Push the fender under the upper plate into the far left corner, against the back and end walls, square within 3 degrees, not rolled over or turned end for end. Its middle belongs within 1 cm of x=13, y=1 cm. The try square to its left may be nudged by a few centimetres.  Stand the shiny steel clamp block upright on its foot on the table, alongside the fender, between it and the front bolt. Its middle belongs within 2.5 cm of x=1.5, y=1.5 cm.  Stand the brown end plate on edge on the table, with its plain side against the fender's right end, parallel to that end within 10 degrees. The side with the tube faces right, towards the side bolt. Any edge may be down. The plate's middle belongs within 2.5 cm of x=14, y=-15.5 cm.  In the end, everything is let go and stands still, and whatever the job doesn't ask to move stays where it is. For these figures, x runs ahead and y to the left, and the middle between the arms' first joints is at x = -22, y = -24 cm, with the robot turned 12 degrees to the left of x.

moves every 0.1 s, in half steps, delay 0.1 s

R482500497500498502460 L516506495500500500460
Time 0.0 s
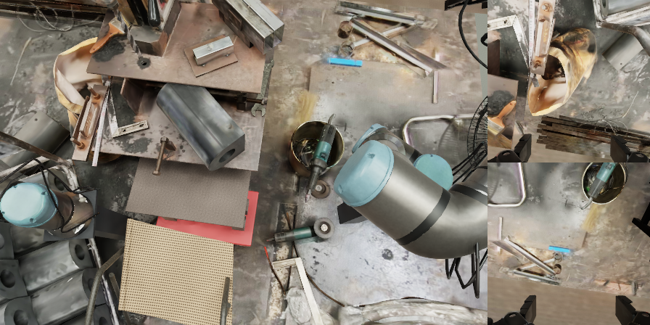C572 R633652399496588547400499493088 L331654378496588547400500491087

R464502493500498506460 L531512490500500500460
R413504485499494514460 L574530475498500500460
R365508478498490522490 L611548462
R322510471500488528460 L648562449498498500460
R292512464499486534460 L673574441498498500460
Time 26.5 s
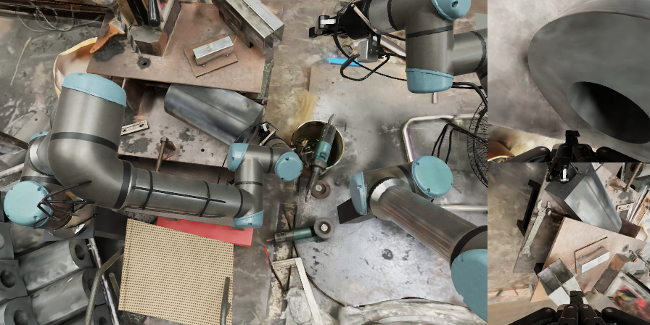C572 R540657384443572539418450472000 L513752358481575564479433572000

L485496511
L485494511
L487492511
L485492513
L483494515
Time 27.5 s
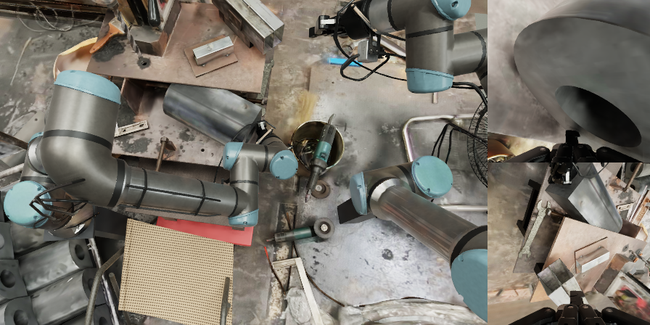C572 R540657384443572539418450472000 L511751359483575564479434572000

L466504526
L462504527
L458504529
L456504531502498506500
L500500500500500500500
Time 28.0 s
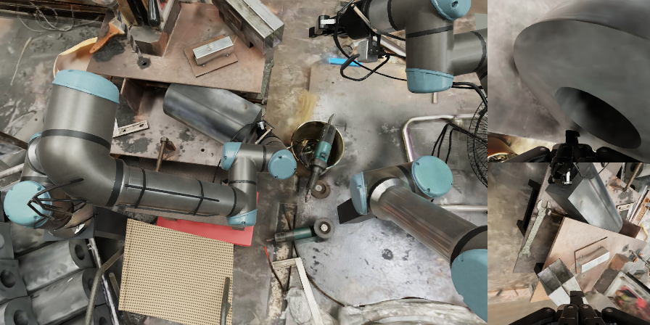C572 R540657384443572539418450472000 L511751359485575564479434572000

hold
L508500495
L508500495
L508500495
L504502496
L502504496
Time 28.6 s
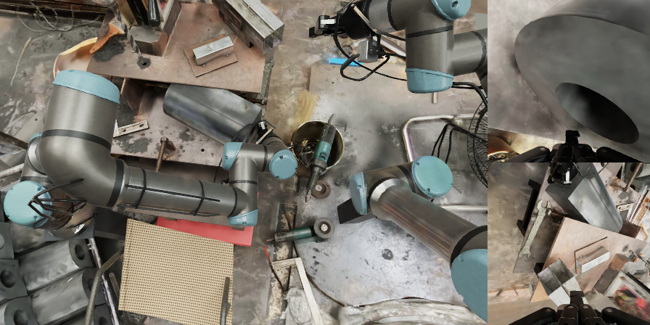C572 R540657384443572539418450472000 L512751358485575564478434572000

L500504498
hold
hold
hold
hold
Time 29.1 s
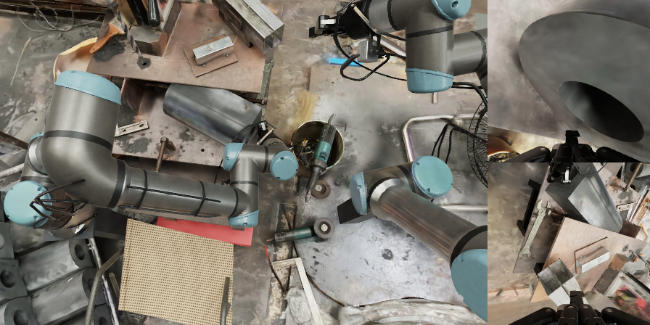C572 R540657384443572539418450472000 L513751358484575564479434572000

hold
L506500502
L512500505
L517500515500498504500
L520498528502496506500
L514498531502496506500
L506498533502496506500
L502498524
L499498516
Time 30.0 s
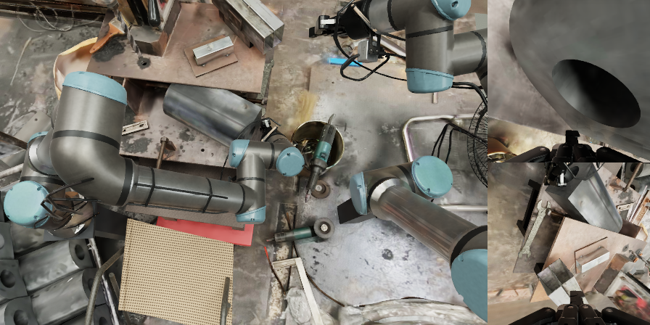C572 R540657384443572539418450472000 L515751362481574564479433571000

L499498510
L500498506
hold
L500500506
L495500508
L493502510
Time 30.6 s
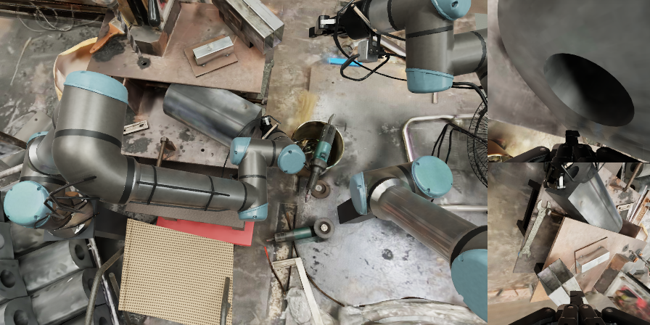C572 R540657384443572539418450472000 L514751363480574564479433571000

L491502511
L489502509
L489500509
L485500511
L485500513
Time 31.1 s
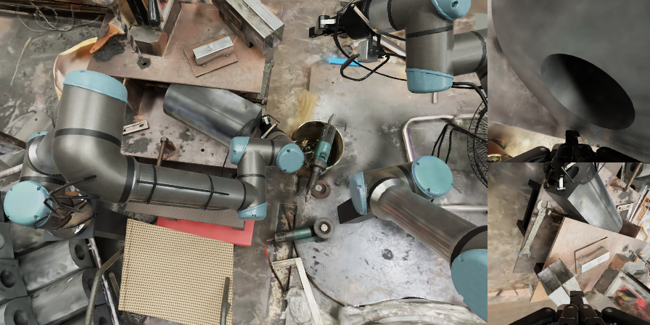C572 R540657384443572539418450472000 L514751363481574564479433571000

L485500513
L485502513
L485500513
L487502513
L487504513
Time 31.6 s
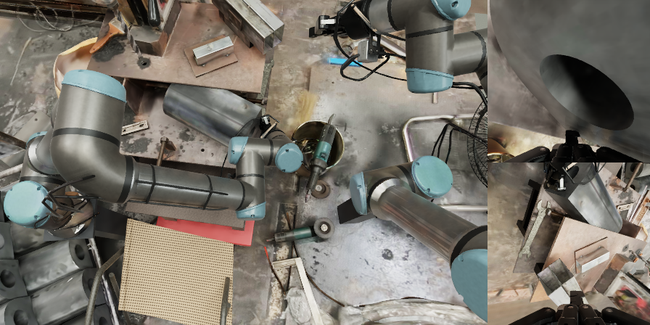C572 R540657384443572539418450472000 L514751363482575564479433572000

L487506511
L489508511
L489508507
L491510507
L491510507
L491512507
L489510507
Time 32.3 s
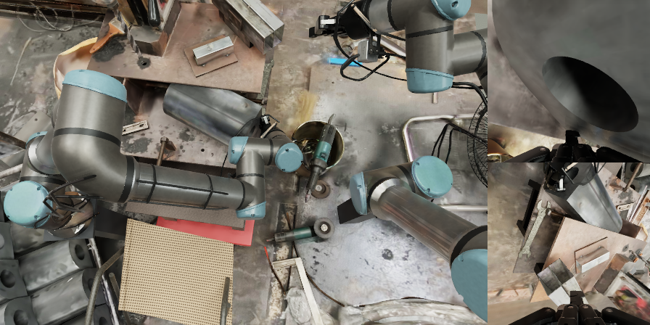C572 R540657384443572539418450472000 L514752364482574564479433571000

L490512505
L490512505
L490512505
L490510505
L490510505
L490510505
L490508505
L500500500500500500500
hold
L502500498
L502498498
L502498496
L502498496
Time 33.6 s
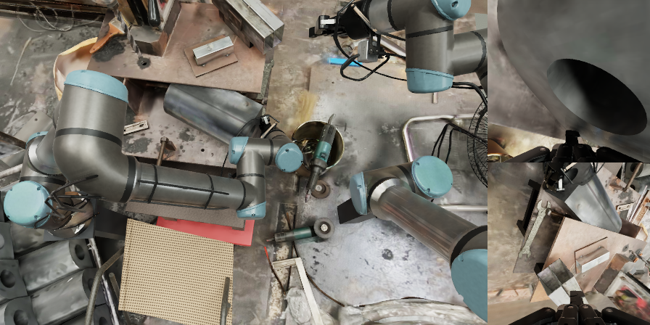C572 R540657384443572539418450472000 L514753364482574564479433571000

L502498496
L502498496
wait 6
L500502500
L502506500
L502506500
L500506502
L498508504
L494508504
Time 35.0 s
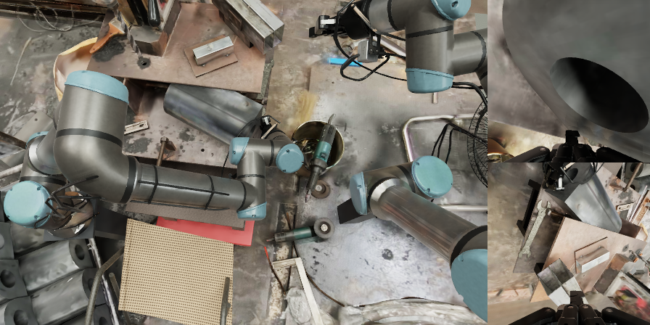C572 R540657384443572539418450472000 L515753364482574564479433571000

L494508506
L492508505
L491506507
L491506507
L491504507
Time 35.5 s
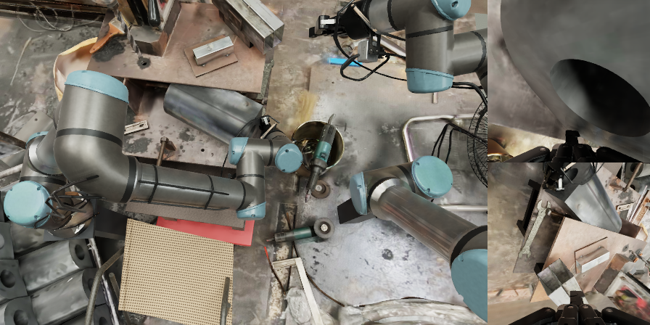C572 R540657384443572539418450472000 L514753364482575564479433571000

L492504505
L489504507
L487504509
L487506509
L485506511
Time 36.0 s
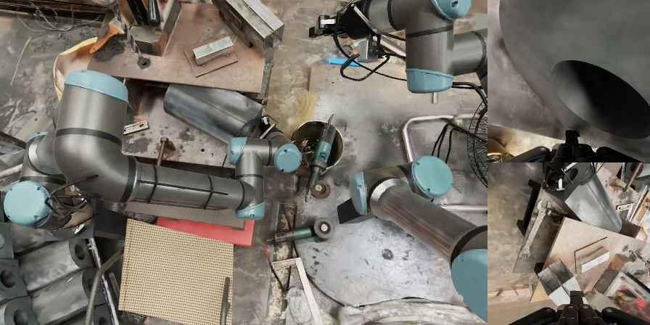C572 R540657384443572539418450472000 L514753364483575564478434572000

L485506511
L485506511
L485506511
L485506511
L485506511
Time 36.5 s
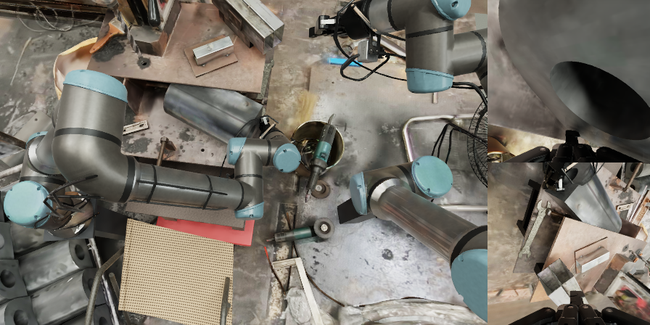C572 R540657384443572539418450472000 L514753364483575564478434572000

L485506511
L485506511
L485506511
L485506511
L483508513
L479508514
L477508514
L475508516
L473508518
L471506518
L469508518
L468508520
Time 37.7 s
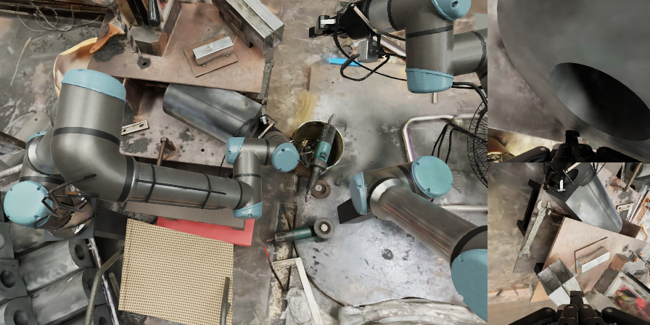C572 R540657384443572539418450472000 L513753365484575564478434572000

L468506520
L466508520
L466510520
L466510520
L466512520
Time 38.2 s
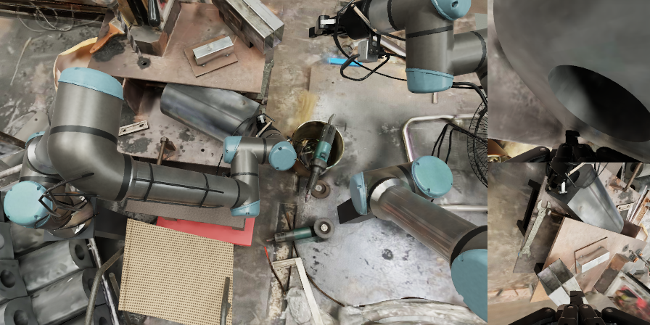C572 R540657384443572539418450472000 L511754366484575564478434572000

L466512520
L466512520
L464512521
L462512521
L458512523
L456510525
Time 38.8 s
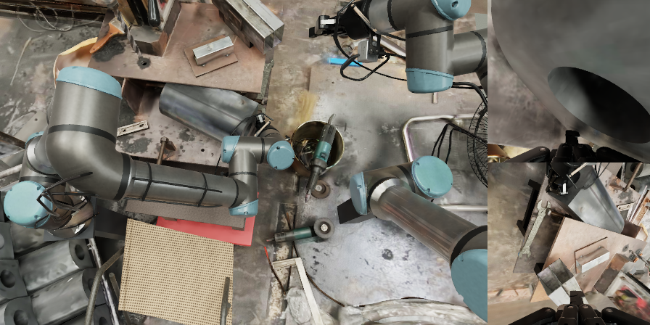C572 R540657384443572539418450472000 L510754366484575564478434572000

L454512525
L454510527
L452512526
L452514526
L452512526
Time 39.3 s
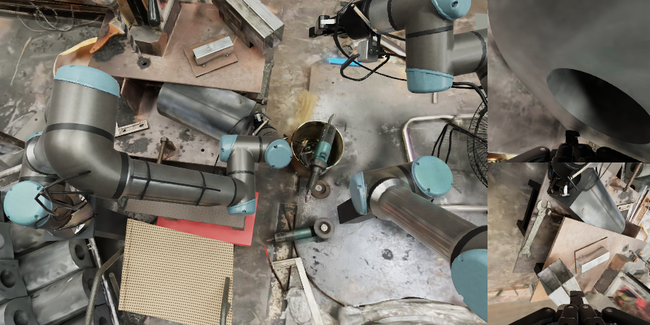C572 R540657384443572539418450472000 L509754367484575564478434572000

L454512525
L454514525
L452514524
L452512524
L450512526
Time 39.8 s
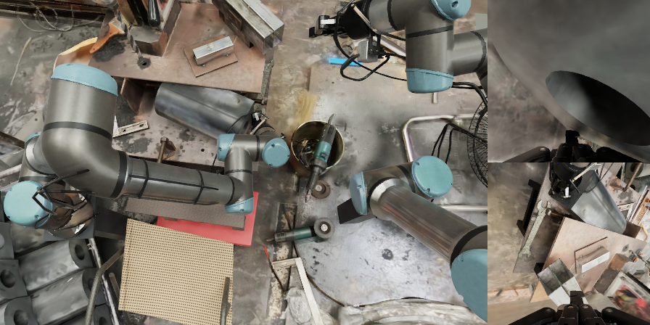C572 R540657384443572539418450472000 L507754368484575564478434572000

L446512528
L444512530
L442510530
L444508528
L446508526
L500500500500500500500
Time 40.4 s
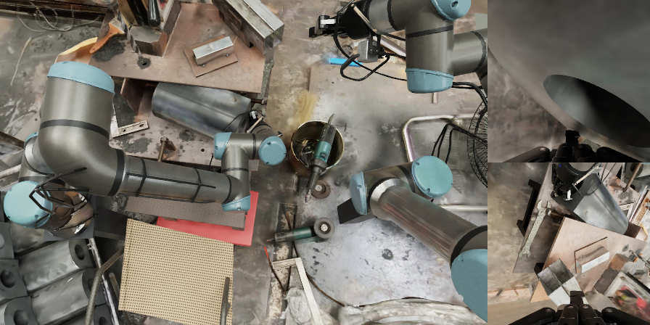C572 R540657384443572539418450472000 L504754370484575564478434572000

L500500500
L517498493
L517500493
L516500495
L510502497
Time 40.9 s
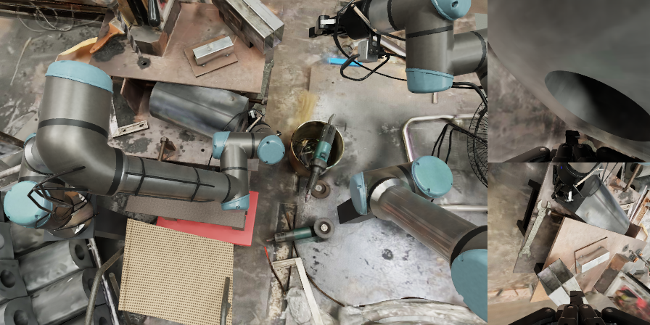C572 R540657384443572539418450472000 L504754370484575564478434572000

L504502498
hold
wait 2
L495502490
L489500481
L484498473
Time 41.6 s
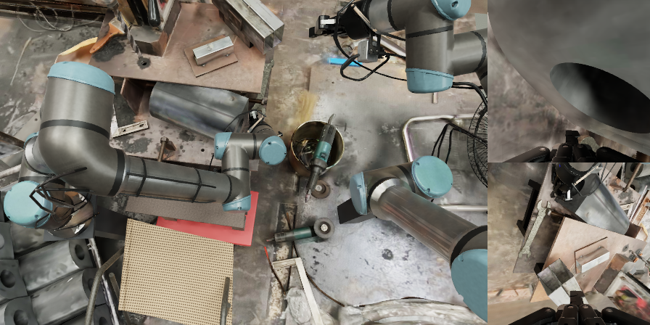C572 R540657384443572539418450472000 L505754369484575564478434572000

L480496466
L479492464
L477494462
L477492462
L477492462
